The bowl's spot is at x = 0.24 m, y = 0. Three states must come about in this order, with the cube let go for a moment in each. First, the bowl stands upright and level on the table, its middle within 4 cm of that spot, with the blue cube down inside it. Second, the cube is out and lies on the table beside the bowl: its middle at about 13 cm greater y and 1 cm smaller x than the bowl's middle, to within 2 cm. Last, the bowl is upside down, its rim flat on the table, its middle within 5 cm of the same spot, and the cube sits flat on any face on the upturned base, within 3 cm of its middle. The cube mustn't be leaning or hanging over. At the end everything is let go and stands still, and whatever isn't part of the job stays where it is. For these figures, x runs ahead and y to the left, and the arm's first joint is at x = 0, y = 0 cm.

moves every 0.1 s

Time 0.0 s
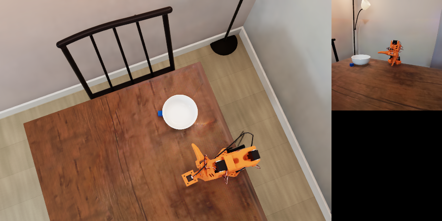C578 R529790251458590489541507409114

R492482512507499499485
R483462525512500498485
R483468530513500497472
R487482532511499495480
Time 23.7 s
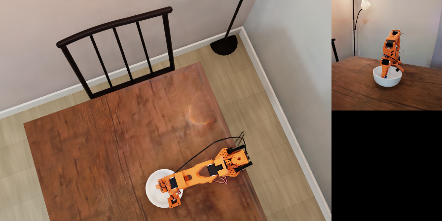C578 R500794239481598496593519532033

R501485495501498496500
R503472491502497492500
R501479490502496494505
R501493493502497495505
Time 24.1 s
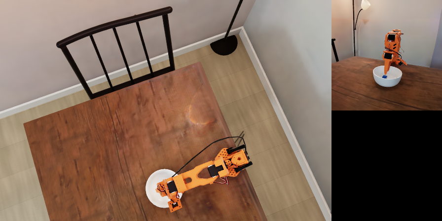C578 R501786236490599498593510536036

R503499494503497493500
R502499495502497494500
R501500497
hold
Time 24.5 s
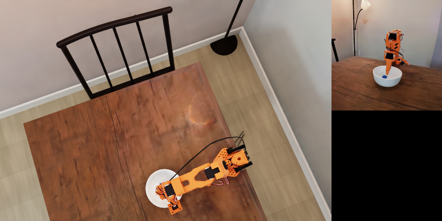C578 R502786235496600500592504539038

hold
hold
R496508508501507498500
R492515517502514496500
R493521513501511497500
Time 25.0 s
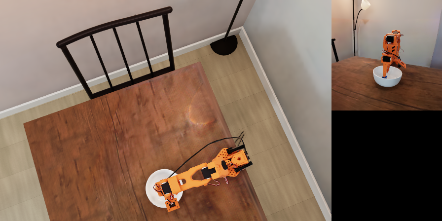C578 R501790237500600502595499531038

R496525505500504500500
R497516501500501500483
R497506501501501498483
R497501500500501500477
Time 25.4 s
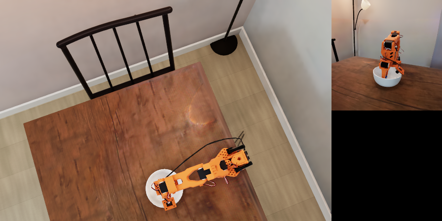C578 R499795238500600502596499529021

R499500501500501500486
R499500501500501500491
R498500501500501501492
R500500501500501500492
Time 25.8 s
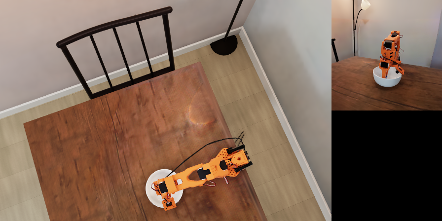C578 R499795238500600502596499529018

R500484501
R499468501
R496460500498501505490
R496460500497501507490
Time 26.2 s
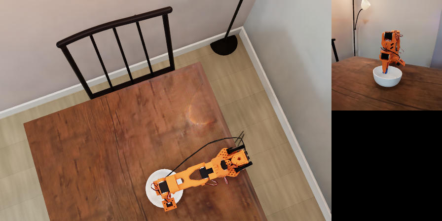C578 R500786238501600502596498529018

R497476500498500505490
R498493500
hold
hold
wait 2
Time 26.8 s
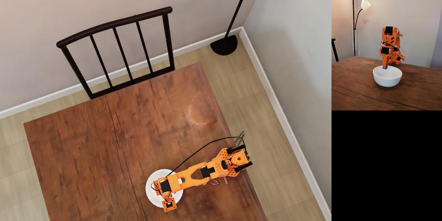C578 R499780238497600501596502528018

hold
hold
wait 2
R503495486499493503490
R506490472498487506490
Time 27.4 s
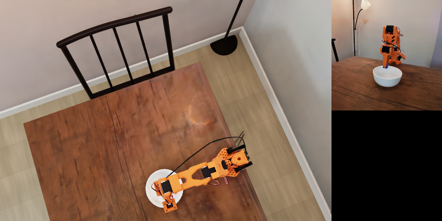C578 R499778235495600499595505532018

R506492476498489505490
R507497477499488503490
R510498469499484502490
R507500477499489501490
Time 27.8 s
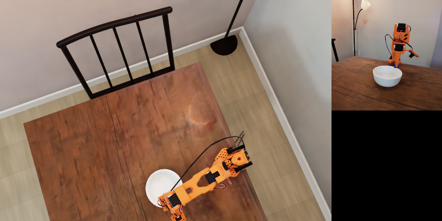C578 R502776224489599495587512548018

R509504479500490500490
R515507472501485499490
R512505476501487500490
R511513481503489497490
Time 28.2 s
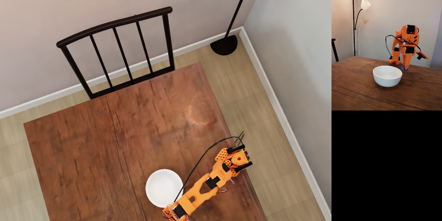C578 R507778216491599495579510561018

R514522479505488495490
R514522482505489495490
R512523485504491496490
R512528484504491497490
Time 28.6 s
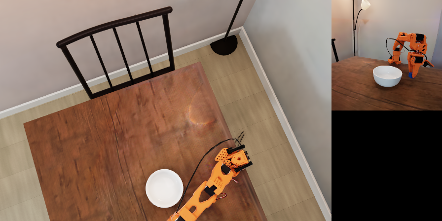C578 R512787209498600500570501571018

R511525488504492497490
R507523492502495499490
R505525494500496500490
R505516498501497499490
